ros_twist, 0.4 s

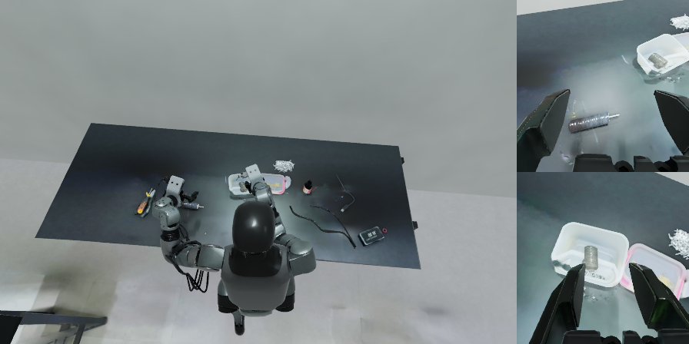R 364 31 140, 64 29 -71, 42 -91 0, 41. L 290 285 190, 74 -30 -60, -34 -94 4, 82. Camera -183 3 1197, 49 0 -87, 3 -100 2

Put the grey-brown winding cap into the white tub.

finished: true
